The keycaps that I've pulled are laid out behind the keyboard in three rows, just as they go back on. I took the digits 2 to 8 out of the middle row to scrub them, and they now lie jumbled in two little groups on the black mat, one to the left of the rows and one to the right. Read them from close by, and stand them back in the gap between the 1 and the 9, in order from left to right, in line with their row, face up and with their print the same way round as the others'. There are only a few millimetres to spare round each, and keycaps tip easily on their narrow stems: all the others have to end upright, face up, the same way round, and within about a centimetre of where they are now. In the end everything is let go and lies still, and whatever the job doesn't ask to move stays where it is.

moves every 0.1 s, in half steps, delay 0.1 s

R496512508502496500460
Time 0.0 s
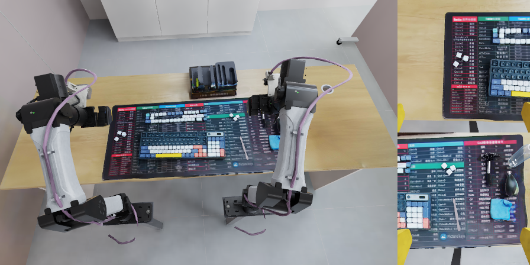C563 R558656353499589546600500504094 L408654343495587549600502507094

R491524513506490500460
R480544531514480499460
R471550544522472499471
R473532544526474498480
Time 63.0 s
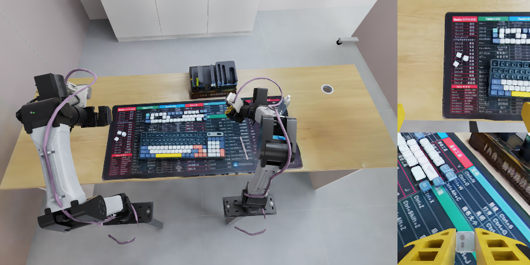C563 R529715388435561546551490585016 L408655343495587549600502507094

R444460531513532509500
R428454528513534511500
R442456524513524509500
R446454527513528511500
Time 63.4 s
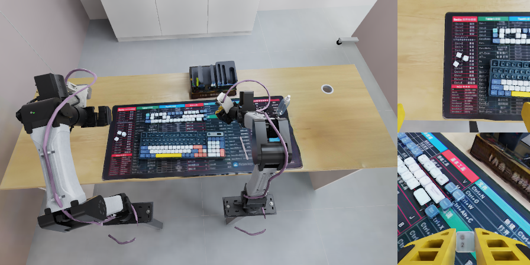C563 R518716388439560552560493580016 L408655343495587549600502507094

R444456527513532513500
R428456524511536513500
R441456518511526511500
R446454523511530513500
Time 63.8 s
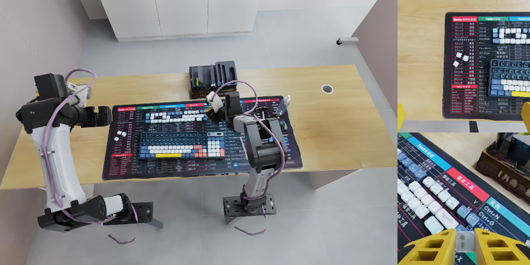C563 R507715389443559557568495573016 L408655343495587549600502507094

R448454525511534513500
R432454524511536515500
R443456520511526513500
R444456527511530515500
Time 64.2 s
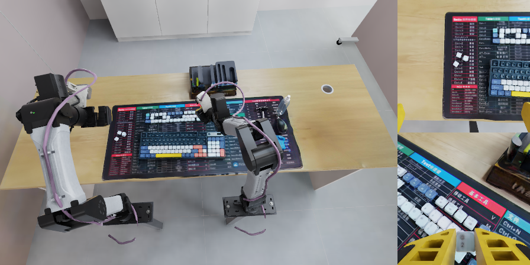C563 R496713389448558563576498565016 L408655343495587549600502507094

R440460530509534515500
R426464529507538514500
R441470520507528512500
R447472521505530512500
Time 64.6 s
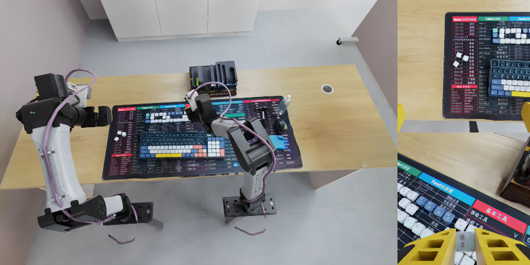C563 R484710390452556568582501557016 L408655343495587549600502507094

R447476521503534512500
R430478522501538512500
R441482510503528510500
R447486509501530510500
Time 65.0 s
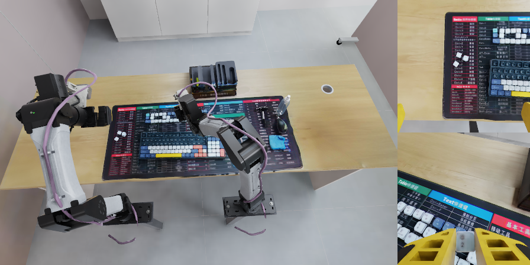C563 R473709391458554573588505547016 L408655343495587549600502507094

R449490511499534508500
R433488516497538510500
R447486509499530508500
R450490503498532506500
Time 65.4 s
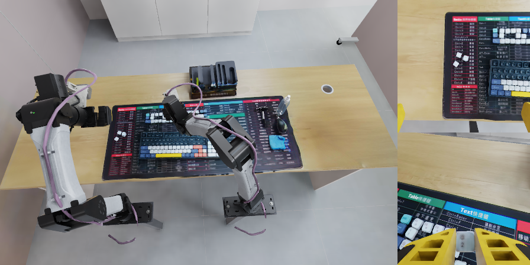C563 R462708392465555576593508537016 L408655343495587549600502507094

R452494505498536506500
R437494510498538506500
R430510504496536504500
R436526498494536500500
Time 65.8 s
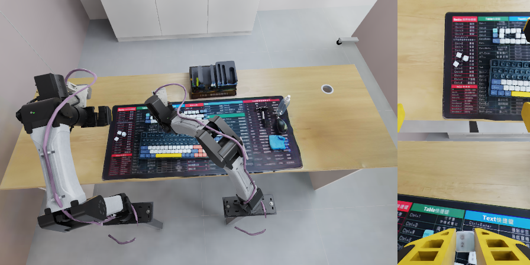C563 R450707392473556579596512525016 L408655343495587549600502507094

R456534499492534496500
R486548497493530492500
R510550495493522488500
R520546495497518488500
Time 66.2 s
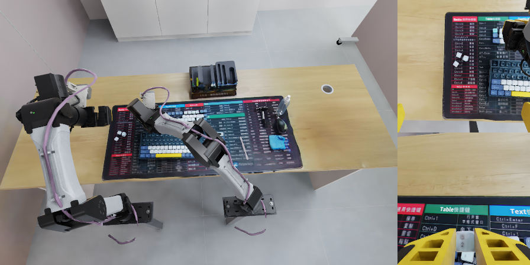C563 R440713392482560578598512513016 L408655343495587549600502507094

R514536499499514490500
R506524500502510494500
R500514500504508496500
R500508500504506498500
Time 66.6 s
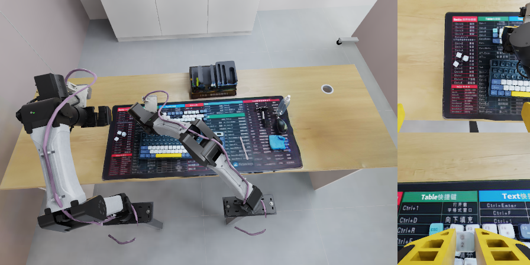C563 R442720391489564576599506509016 L408655343495587549600502507094

R500508500504506498500
R502510500504506496500
R502512500504506496500
R502512500504504496500
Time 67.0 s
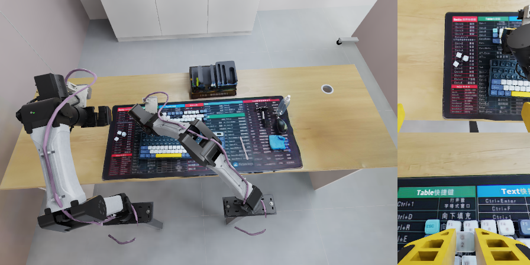C563 R443722390491565575600505508016 L408655343495587549600502507094

R500504502506504498500
R500500502506504498500
R500498502506504500500
R500498502506504500500
R500504500504504496500
R500510498504504494500
R500514498502504494500
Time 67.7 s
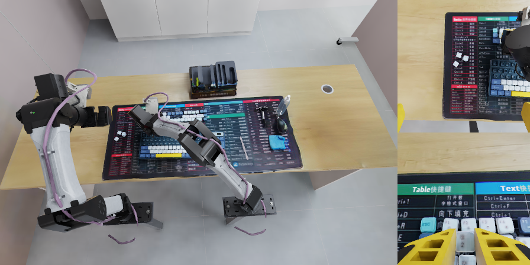C563 R443723390492566575600504508016 L408655343495587549600502507094

R500510500502504496500
hold
R498494504504504500500
R498490504506504500500
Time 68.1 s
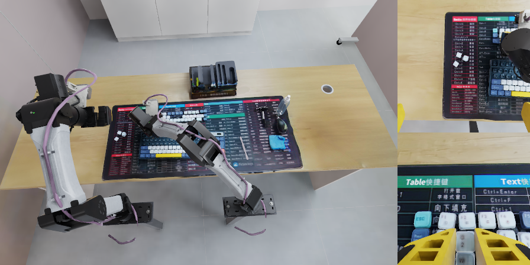C563 R444726389493567574600501508016 L408655343495587549600502507094

R498492504506504500500
R500496502
R498496502
hold
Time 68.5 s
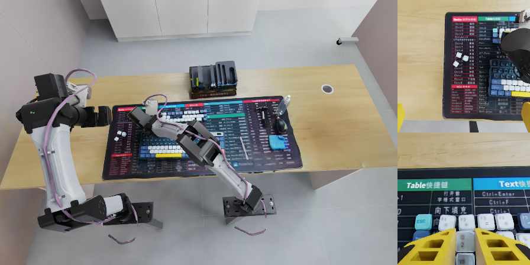C563 R444725389495566575600501506016 L408655343495587549600502507094

R498498502
hold
hold
R498506500
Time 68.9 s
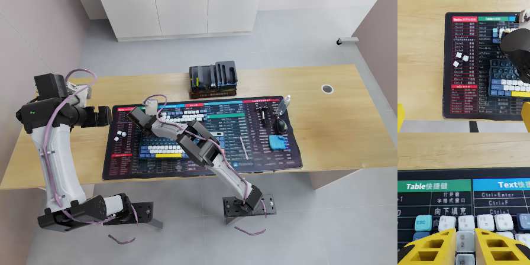C563 R444725390495565576600501506016 L408655343495587549600502507094

R498512500498500500500
R500516500
R500514498
R502508498
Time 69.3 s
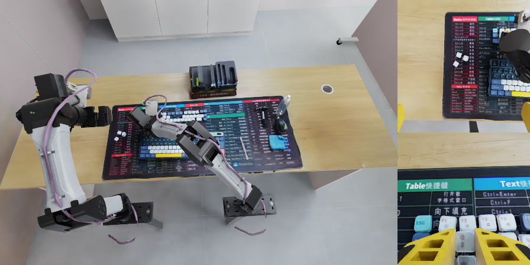C563 R444726390495565576600501505016 L408655343495587549600502507094

hold
hold
hold
hold
R500502498
hold
hold
hold
hold
hold
R500504498
R500504498
hold
R500504498
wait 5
R500498500500500498514 L500506502500506500460
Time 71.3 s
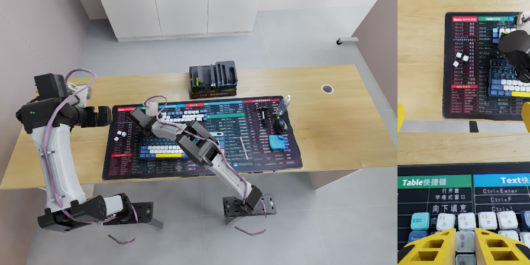C563 R444727390495566575600501505015 L408655343495587549600502507094

R500496500500500498506 L500512502498512500460
R498484502502500500500 L501528508498526502460
R498472502502500502500 L501542512496538502470
R496452504506500506500 L503552518496548504479
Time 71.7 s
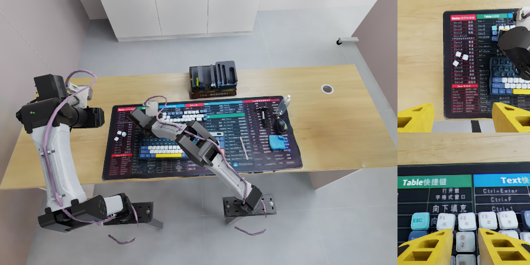C563 R444727390495566575600501505022 L408657343497588548600502502039

R494434506507500508500 L505550522498554504493
R496404504509500513509 L506548526498554506500
R500376504513500517509 L506548526498554506500
R502368504513500519505 L505538522500544506500
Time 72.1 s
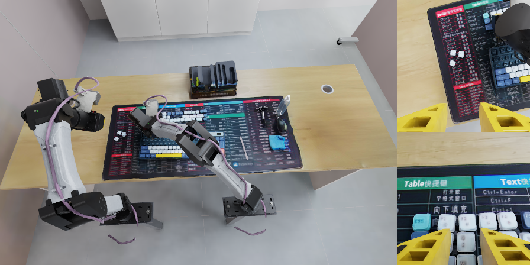C563 R444725390495565576600502506027 L407664345506589544598504480025

R526376496511500517500 L505536520500542506500
R551396487507500512500 L503536520500540506500
R567418482504500506500 L503538520498540504500
R573424485502500506500 L503542518498540504500
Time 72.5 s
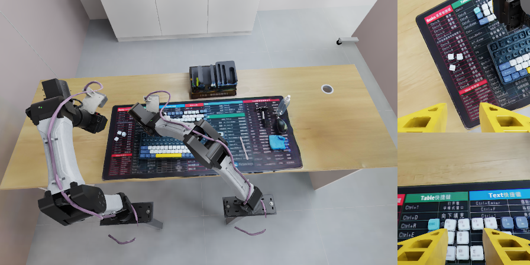C563 R447713387491563577600507506030 L407670347511590541592507461025

R577426491502500506500 L503542518498540504500
R583432487 L503540516498538506500
R583434485502498504500 L503540518498538506500
R581436483502498504500 L503542518496538506500
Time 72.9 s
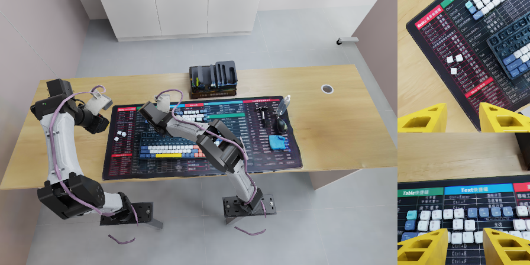C563 R460708383492565576600507505030 L407675350514592538583510446025

R577436483500498504500 L505544518496540506500
R579440481 L507544518496540508500
R583444479498496502500 L507544516496540508500
R586452475498496498500 L505544514496538508500
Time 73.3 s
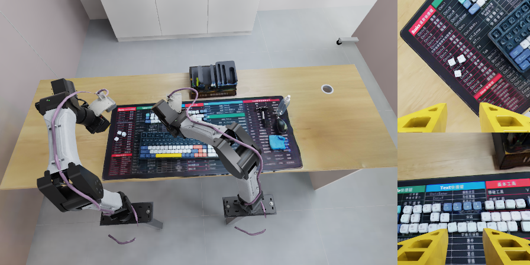C563 R473702379491566574600508505030 L406680353516593533573512433025

R586454475496496498500 L507546516495540510500
R588458473494496496500 L507548514493540510500
R588460471492496496500 L505548514493540512500
R590462470492496494500 L503548514493538512500
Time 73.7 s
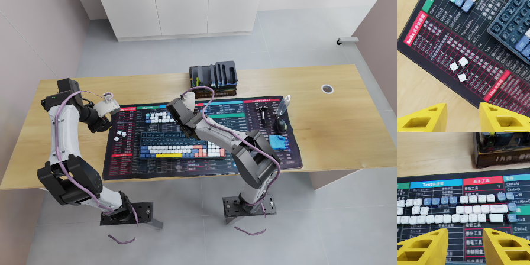C563 R486697375492568573600508504030 L406686356517594530559515421025

R590466466492496494500 L503548512493538512500
R590468464491496491500 L503548512493538512500
R590470464491496491500 L503548512493538514500
R590470464489494491500 L503550512493538514500
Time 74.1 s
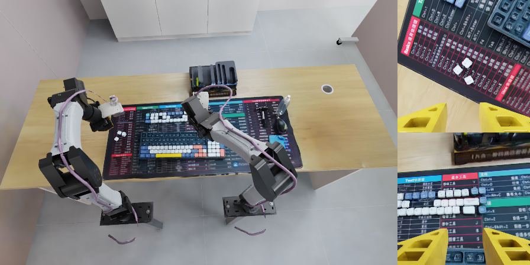C563 R500693372493571570600506503030 L405691359516595526544517412025

R591474462489494491500 L503550512493538514500
R589474462487494491500 L501550512493538514500
R589476460487494491500 L501550512493538514500
R587478459484492493500 L501550510493536514500
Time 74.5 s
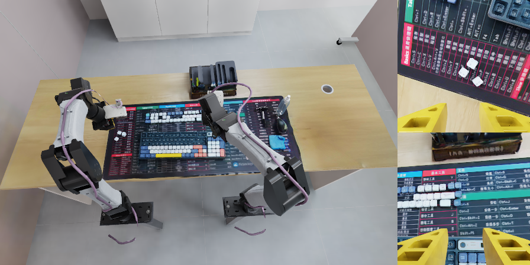C563 R514688368496574567600504502030 L405696362513596523527519406025

R587478457484492493500 L503556512493540516500
R585478455482490493500 L503560514493544518500
R563482462486490493500 L503550510493536514500
R544480469488490495500 L503560512493538516500
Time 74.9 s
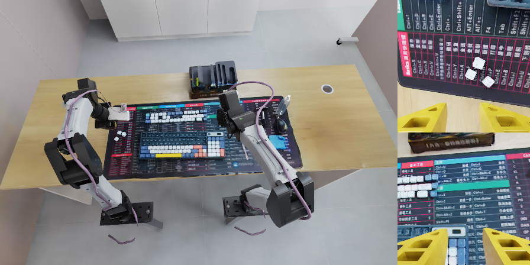C563 R529686364498578562600502501030 L405702366509597521509520402025

R532476476494490498500 L501566514493540516500
R521472483498492500500 L503560508491534511500
R515472489502494500500 L504562498486526507500
R504472494504494500500 L505556490484518503500
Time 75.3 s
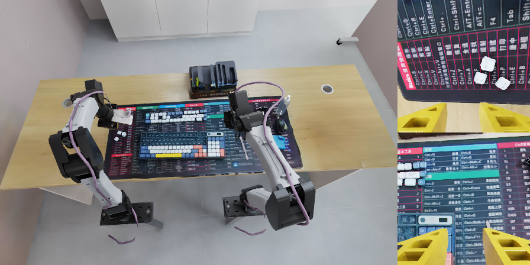C563 R534687361498582557600500503030 L404709369505598519491520402025

R502472496504494500500 L505556486482514501500
R502470498506496500500 L507554482482512499500
R504470498506498500500 L509548481484510499500
R504474498 L509540481484508499500
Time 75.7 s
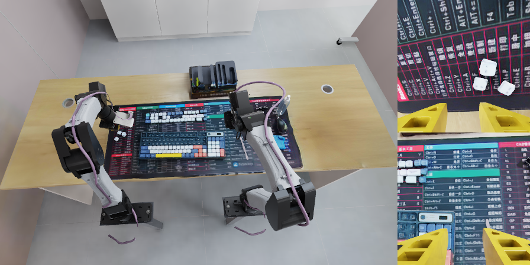C563 R534686361497582557600500505030 L404715370505599515486516402025

R502484498 L511536479484506499500
R500496498 L511536477482506497500
L512534473482504497500
L510532471482504497500
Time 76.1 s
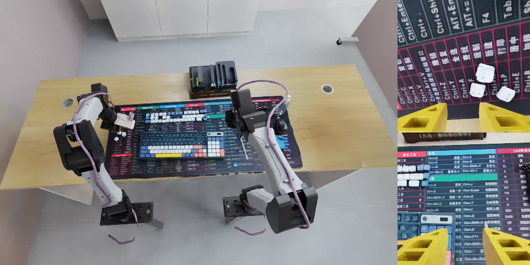C563 R534683360497581559600500505030 L404718369505599512484513402025

L510528473482504497500
L510524473484504497500
L510522473484504497500
L510520475486504497500
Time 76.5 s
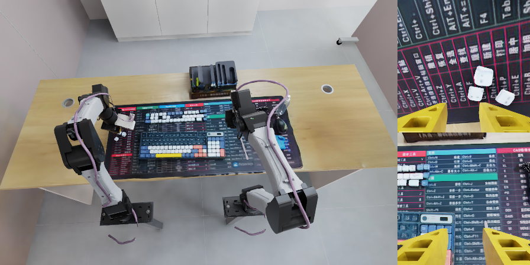C563 R534683360497581559600500505030 L404720369505599510484511402025

L510518475486504497500
L510518475486502497500
L510518475486502497500
L507514480490502497500
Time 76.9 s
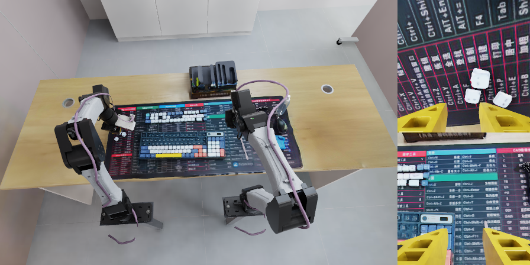C563 R534683360497581559600500505030 L405721368506600508483509402025

L505506488494502498500
L502502494
hold
hold
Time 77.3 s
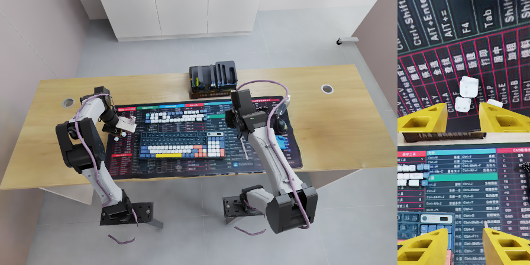C563 R534683360497581559600500505030 L406722366507600504482505402025

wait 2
L502506500498500500500
L502514498496500498500
L504518496494500498500
L504516498
L504514498
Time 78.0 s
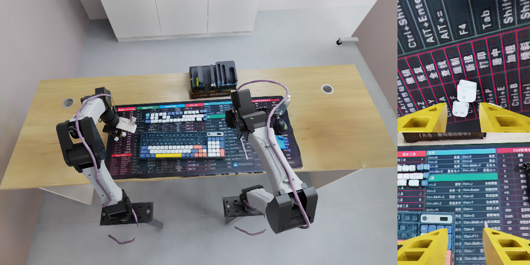C563 R534683360497581559600500505030 L406724365507600502482503402025

L504514498496500498500
L504516498494498498500
L504518498
L504510500
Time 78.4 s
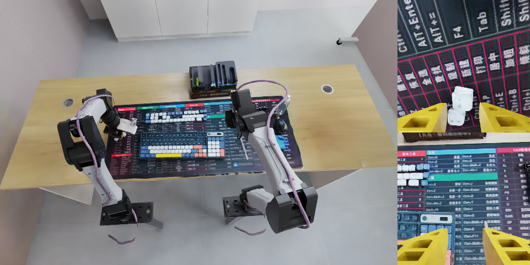C563 R534683360497581559600500505030 L406727364508600499482500402025

L504502502
L504500504
L504500504
L502500504
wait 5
